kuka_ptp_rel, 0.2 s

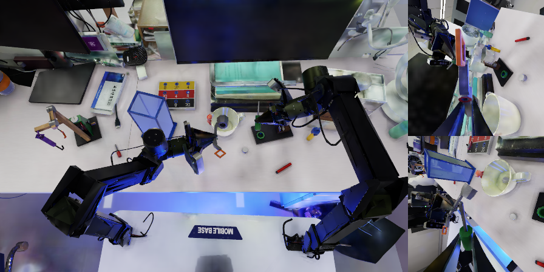R joints 8 103 96 -75 -52 -6, 334 -123 210, -4 79 -61, 27 -58 -76, 15. L joints -25 93 31 57 43 74, 293 16 167, 32 -95 -6, -37 -7 -93, 9. Camera 7 5 866, 38 5 -92, 5 -100 -4

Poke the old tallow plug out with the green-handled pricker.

R: PTP_REL {A1 -2.76, A2 -7.50, A3 -15.53, A4 22.60, A5 1.77, A6 -3.25}
R: GRIP(0.0)
L: PTP_REL {A1 -2.78, A2 -4.61, A3 -0.16, A4 -7.08, A5 -3.85, A6 -11.41}
L: GRIP(0.0)
